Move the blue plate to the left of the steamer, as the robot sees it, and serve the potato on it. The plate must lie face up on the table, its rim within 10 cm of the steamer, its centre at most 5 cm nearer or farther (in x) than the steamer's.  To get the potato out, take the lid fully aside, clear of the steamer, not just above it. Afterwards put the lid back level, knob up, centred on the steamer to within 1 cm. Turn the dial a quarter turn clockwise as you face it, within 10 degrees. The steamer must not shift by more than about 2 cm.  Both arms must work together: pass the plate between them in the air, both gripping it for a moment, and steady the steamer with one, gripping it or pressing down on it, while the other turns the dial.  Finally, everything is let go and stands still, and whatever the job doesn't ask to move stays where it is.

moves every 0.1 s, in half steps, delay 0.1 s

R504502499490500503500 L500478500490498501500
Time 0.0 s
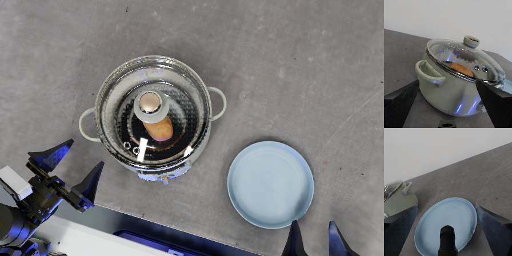C578 R559668241496521598590543495089 L449666274559518578579468447088

R508504500481500508500 L500454500482496501500
R512500498478500511490 L500426500475496499500
R511498497476500511490 L499420498471494500500
R508498498478498509494 L499434498473494500500
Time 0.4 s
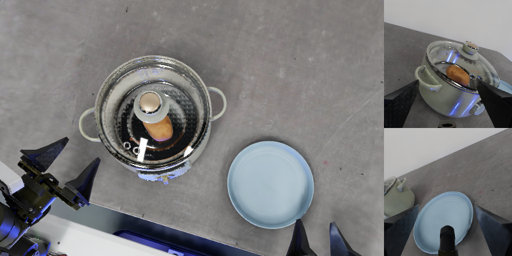C578 R561670241495533594587547488082 L449657275557528577580463453088

R510500497474498510493 L501438498469494501500
R511500497470500511494 L505434496465494502500
R510498497478500509500 L505446496473496500500
R510502497476498509493 L513456494469494501493
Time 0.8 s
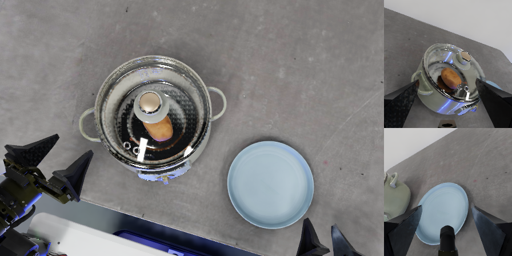C578 R563671240492550586583551478074 L450643275554544572582456465088

R513504496469498514493 L523454493461492503493
R513502496465498515490 L534448496459490502489
R513506494463498515493 L536460495457490502492
R511510497463500515490 L542472494457490502486
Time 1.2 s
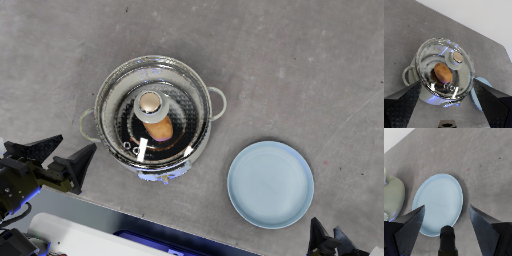C578 R566672240487568573578552466062 L456635274551562560584450479076

R511512497463500515493 L548476492457490502490
R510514497462500513489 L554482492457488502484
R508518498460500514492 L558486491457488502488
R502524501462500513487 L554490492459490502483
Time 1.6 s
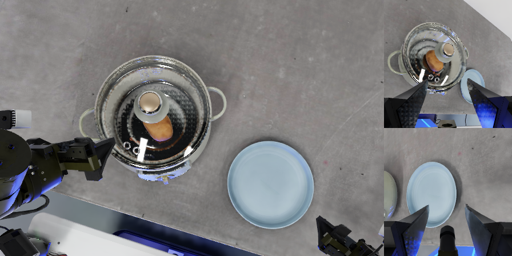C578 R567676239478582553572550452049 L467631273546577544586449498056

R497526503470500511491 L545492491465492502488
R497524503476502509495 L538492489471494502494
R499512502485502506500 L522494491484496501500
R497512503489502503490 L519496492485496500488
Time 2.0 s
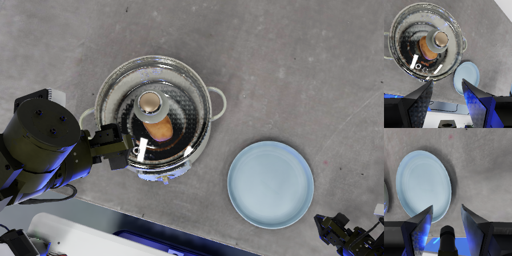C578 R567680240473588539569546444041 L474630272544584531587451510045

R495514504489500503490 L519494494485496500488
R495514506487500504494 L522494496485498500494
R498512507489502503500 L517496495488498502500
R497512505490502503500 L517494495490498501500
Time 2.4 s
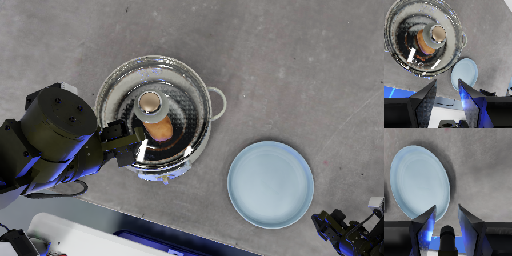C578 R566683240471590533568544442031 L477629272543586526586452515033

R497512505491502505500 L517496495488498502500
R498510507491502505500 L516496497488498502500
R498506507492500502500 L511498497490498501500
R499502504 L505498496
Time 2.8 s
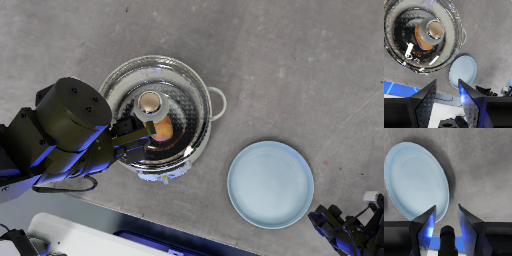C578 R565686241468591528567542439031 L480629272542588521586454519033

L503498497
hold
hold
hold
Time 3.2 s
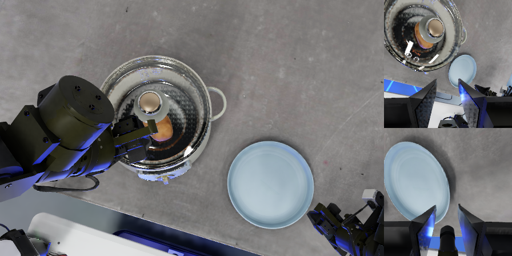C578 R565686241468591527567542438031 L481629271542588520586454521033

hold
hold
hold
hold
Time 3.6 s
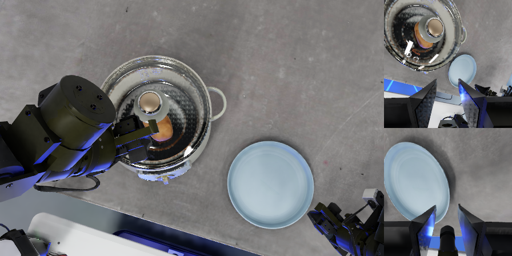C578 R565686241468591527567541438031 L481629271542588520586454521033

hold
R497510503
R494522508
R489536514
R488544516
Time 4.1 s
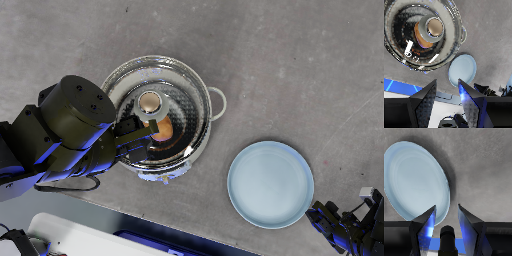C578 R563689242468591526567541438031 L481629271542588520586454521033

R489544518
R491540517
R493528512502502499495
R497520509502502499495
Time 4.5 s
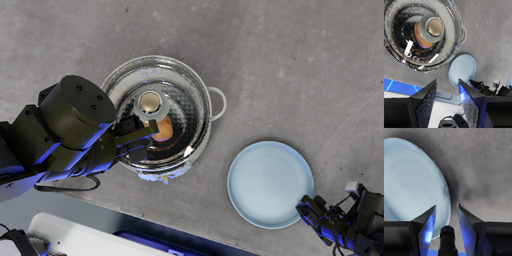C578 R561696245468591526567541438030 L481629271542588520586454521033

R499510504502502499471
R500506500502500499474
R499504498500500500487
hold
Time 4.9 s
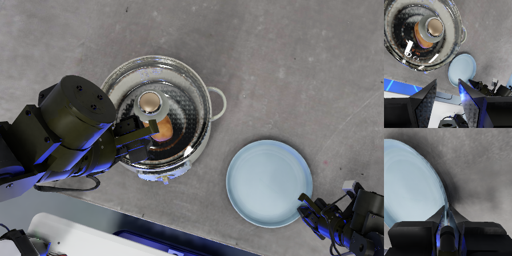C578 R561698246469591527567541438004 L481629271542588520586454521033

hold
hold
R498474501502500499498
R496448501506500498498
R492414502508502500498
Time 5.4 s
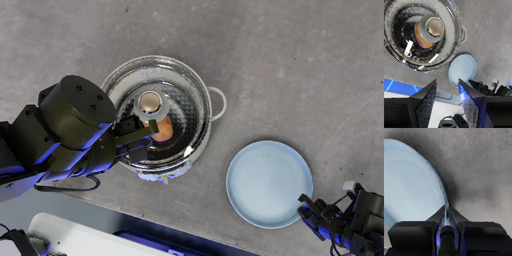C578 R561694245470591528567541438004 L481629271542588520586454521033

R489394503510502499498
R487386500508502500498
R487388498508502500498
R481390499506504500498
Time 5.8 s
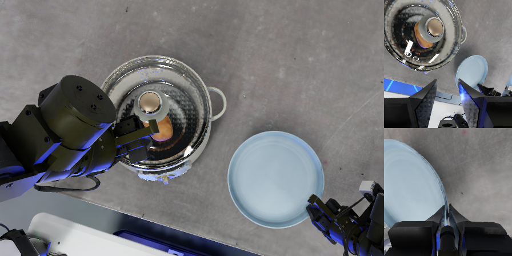C578 R560676247471589534567544441004 L481629271542588520586454521033

R474390504506504500498
R460398512504504501498
R449404517504506501498
R442430522502508501498
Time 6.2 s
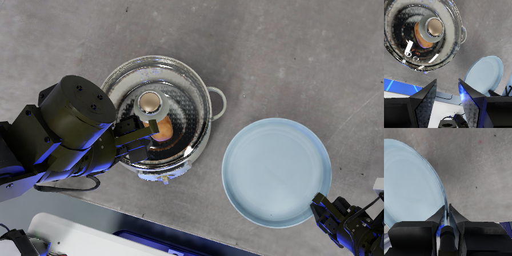C578 R552653249473588539567547443004 L481629271542588520586454521033

R441450526501508502498
R445464527498508501498
R444470529498508501498
R441476532499508502498
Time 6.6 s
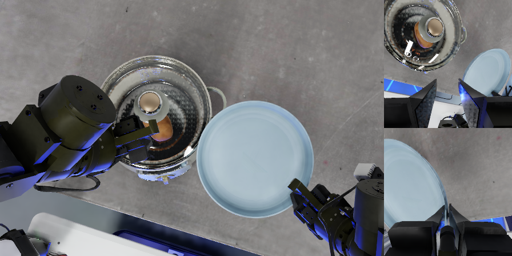C578 R541645254474588539566546441004 L481629271542588520586454521033

R444480529499508502498
R465484521501508502498
R472486519500506500498
R473488521
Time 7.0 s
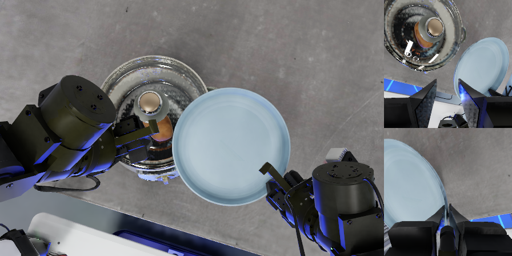C578 R532643258474589538564545438004 L481629271542588520586454521033

R470488519501504502498
R477490515
R483490511
R486490510
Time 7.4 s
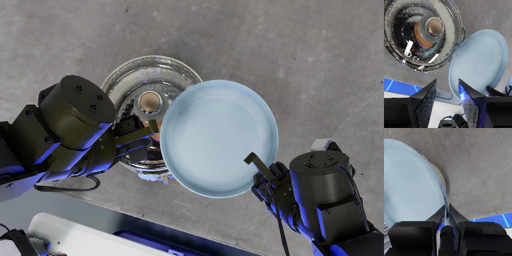C578 R527642261474589538563545437004 L481629271542588520586454521033

R487490512
R487492512502504499498
R488494510
R490492509
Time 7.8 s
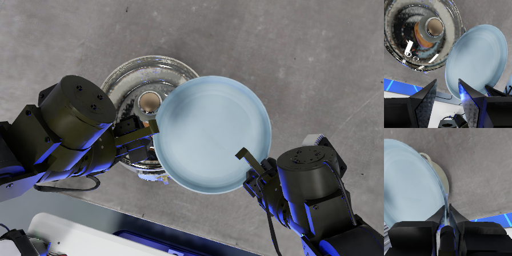C578 R524642262474589538563545436004 L481629271542588520586454521033

R494492508
R500494506
R501496504
R501496504
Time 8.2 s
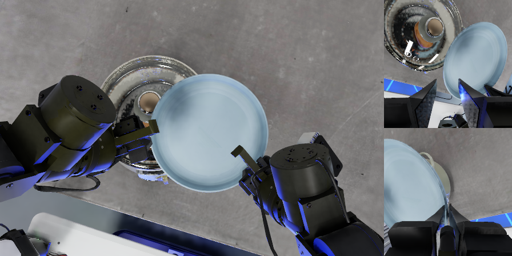C578 R523641262475589538562545436004 L481629271542588520586454521033

R501496504
R501496504
R501496504
R501496504
R501496502
hold
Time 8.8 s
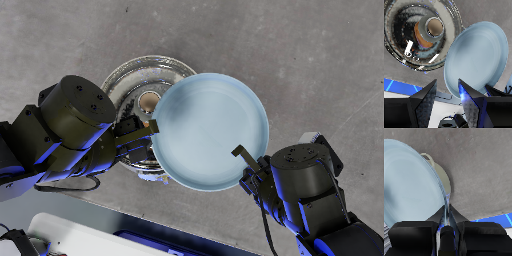C578 R523641263475589538562545436004 L481629271542589520586454521033

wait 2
L504512501
L509524503
L516534504
L516534506
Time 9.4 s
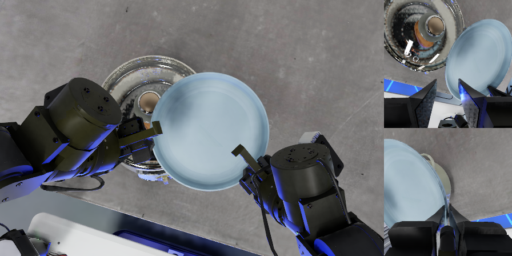C578 R523641263475589539562545436004 L482633271542589519587455521033

L514530506
L509516508
L508512506504500499494
L508514506504500499494
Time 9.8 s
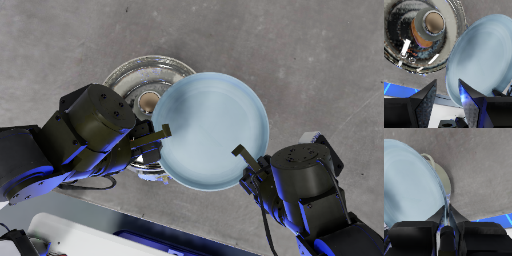C578 R523641263475589539562545436004 L485637272542589519586454521031

L506516505
L506514505
L506512505
L506514507
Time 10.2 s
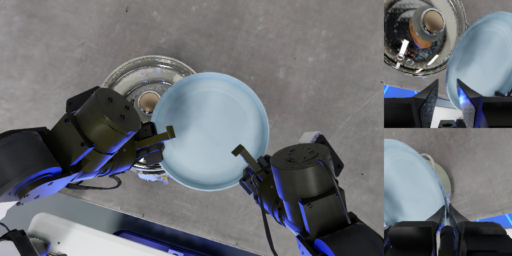C578 R523641263475589539562545436004 L486640272543588519587454520028

L506512505
L503508503502498499473
L501504504501498502473
L499500504501498502487
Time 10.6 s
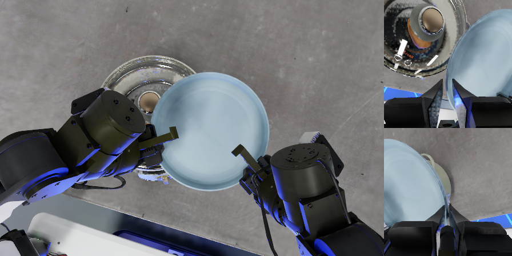C578 R523641263475589539562545436004 L487642272543588519586454520004

L499500502
L497502503
L497502503
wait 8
R498500501500500500525
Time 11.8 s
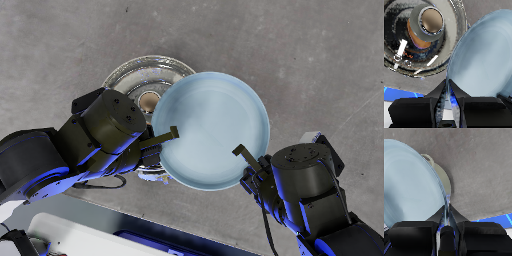C578 R523641263475589539562545436004 L487642272543588519586454520004

R498500501500500500525
R500502500498500501518
R501504498 L511494495498504494498
R501504498 L511494495498504494498
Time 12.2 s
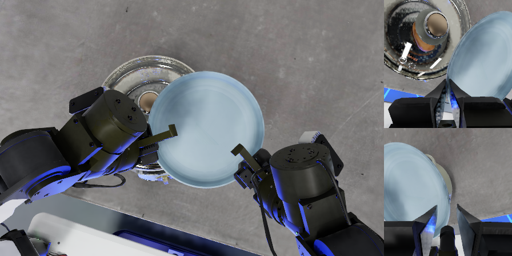C578 R523640263475588539562546437027 L485643273539589521587456521004

R504504499 L507494496500504494498
R502504499 L505496496
R507482489 L502498499
R511460482
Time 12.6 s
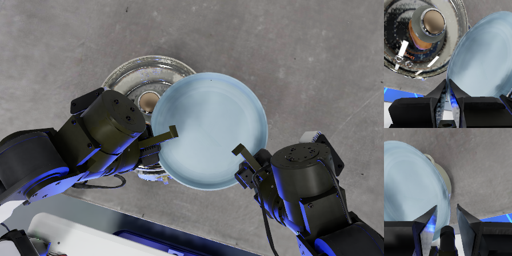C578 R523640263475589538562545436027 L486642273542588520586454521004

R515450475 L473500508500498500498
R517450472 L446500516500494500498
R502474487501490496505 L427500520502494499498
R487498504504482493505 L426502518500496500498
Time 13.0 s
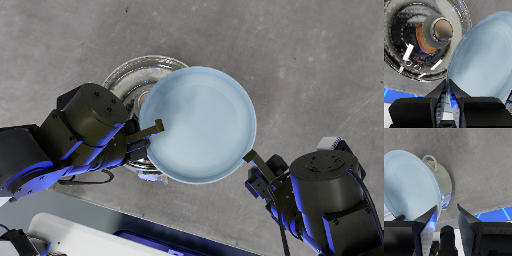C578 R525630259475588539562546437029 L478642276542588522585453524004

R477512513505478490500 L425502516500496500498
R483508513506484492500 L450502509
R484504515508484491500 L450502509500498500498
R480504518507482489500 L441502513499498498498
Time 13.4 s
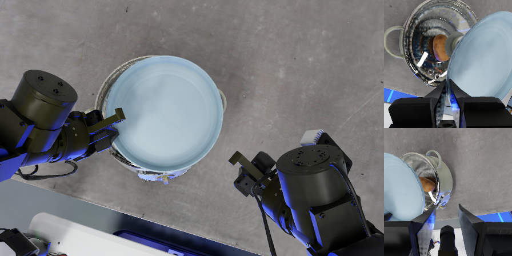C578 R522632261474589538571544445032 L466642279542588524584453527004

R475506522509478489500 L426502518500496500498
R484506515508484491500 L450502509
R484504515508484491508 L452502508499500498498
R480506518508480491508 L443502511499498498498
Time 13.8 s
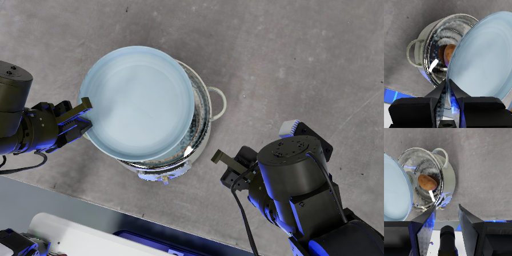C578 R518633264474589539579542456035 L455642282541587526583452530004

R475508522507478489505 L429502515501496498498
R482504516506484492500 L454502505
R484504515508484491500 L454500507499500498498
R480506518510480491500 L443500511
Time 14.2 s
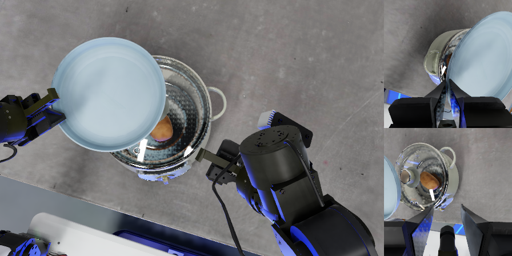C578 R515635267474589538585539466039 L443642285541587528581452533004

R475508522509478489500 L430502517499496498498
R482506516506484492500 L457498509
R482504516506484492508 L459502508501500498498
R479506519508480491508 L447506512501496496498
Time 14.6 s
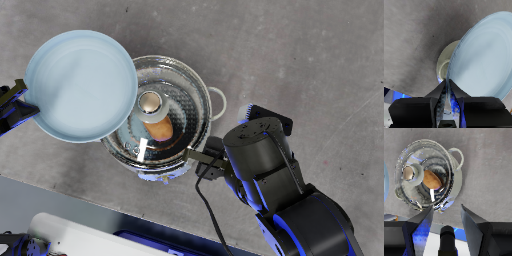C578 R511636269474589539590536477041 L432643288539587529580452536004

R475508520509478489505 L434512518499494496498
R482506516508484491500 L459506510
R482504516508484491500 L461512510501496496498
R479506519508480491500 L453518512501492496498
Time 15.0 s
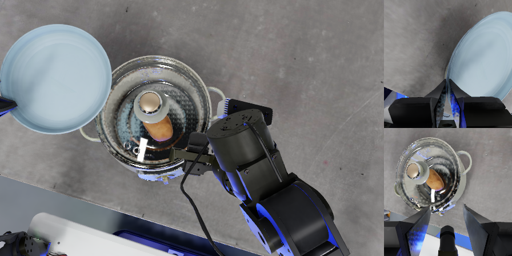C578 R507637272474588539594532488047 L421646291538587530578452540004

R473510523508476491500 L441530518499488496498
R482506516507484494500 L462520513499494496498
R481504514507484494508 L466526512499492496498
R476504518508480491508 L460534514498488494498
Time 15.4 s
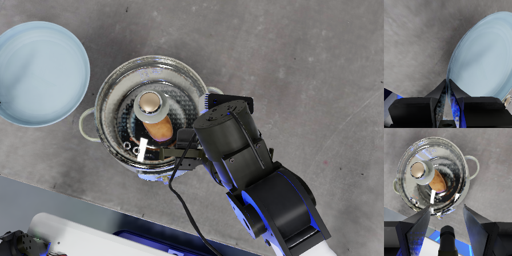C578 R504639275474588539596528501050 L410651294536587532574452547004

R473510521509476489505 L449546517498484494498
R482508516506484492500 L466530512499492496498
R482506516506484492500 L474536510499492496498
R479506519508480491500 L472550510497490497498
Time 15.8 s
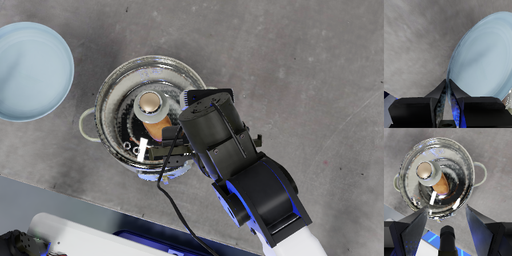C578 R500640278473588540596523513055 L402658297534588534569453554004

R474512518507476489500 L466562512497486497498
R481508514506484492500 L476542509498490499498
R479506515506484492508 L485546506498492499498
R476506518508480491508 L493562504496494499498
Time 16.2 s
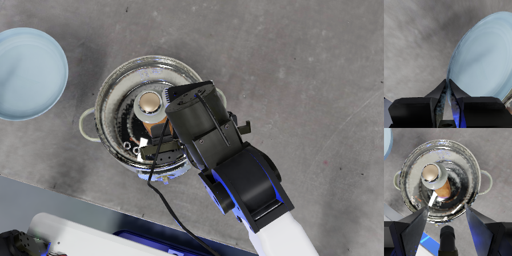C578 R496641281473588540595518525058 L396668298532588534566454559004

R474512518507478489505 L492576502493492498498
R483510511504484493500 L495550504496494499498
R481510514506484492500 L501548502496494501498
R478510517505480490500 L504562501496496501498
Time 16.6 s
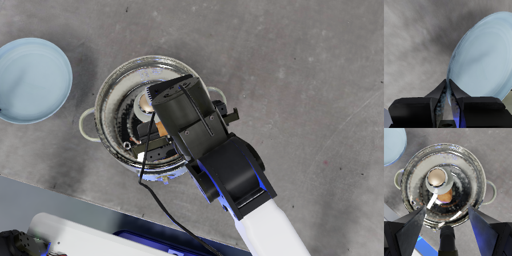C578 R492642284473588540592512536062 L395680298530590532564456563004

R472512519507476489500 L506578498494496500498
R482512510504484493500 L502552501
R475510516505478490508 L501542504
R466512525509472487508 L502550501499498498498
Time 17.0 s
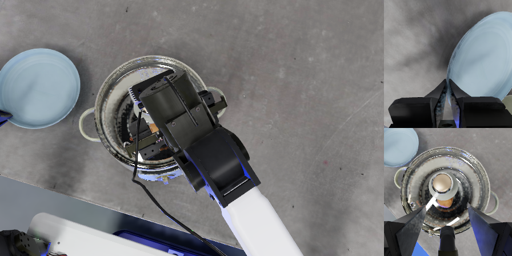C578 R489644287473587540588506547064 L395691298529591530563459566004

R474516516505478488505 L506548498
R490514503500488494500 L504532501
L502514501500500500522
L503508497498498501522
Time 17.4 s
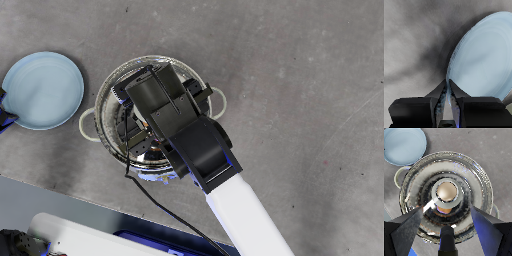C578 R485645289473588539583500556070 L396698298529591530563458566009

L505504494498498499515
L505504494
L502504493
L502502493
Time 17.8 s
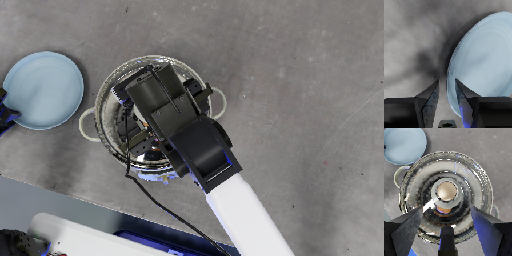C578 R485646289473588539583500556070 L396698298529591530562458566024

L503502495
L500484494
L498466492
L494446493
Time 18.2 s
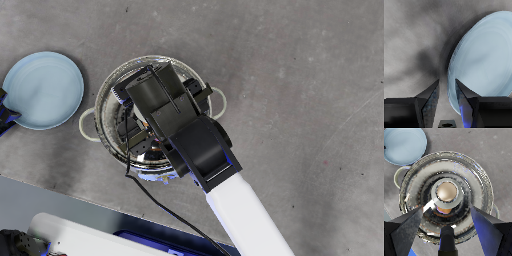C578 R485646289473588539582501557070 L395696298529591530562458567024

L493446492
L495452491
L498472494
L499476496
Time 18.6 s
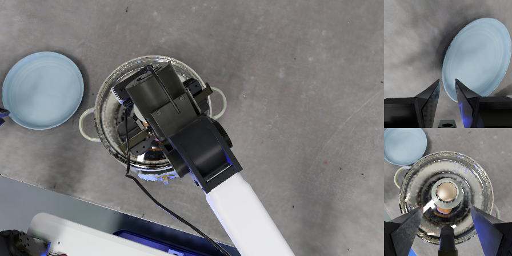C578 R485646289473588539582501557070 L394687297528591530562458567024

L499476496
L497472497
L499478498
L499480498
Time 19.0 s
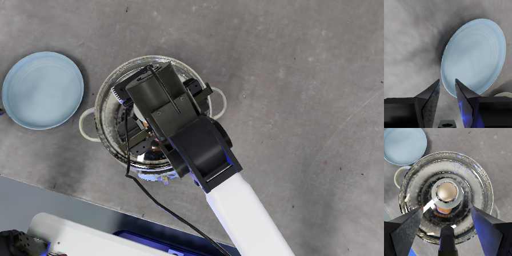C578 R485646289473588539582501557070 L394683296529591530561459567024

L499482498
L498480499
L498480499
L500486500
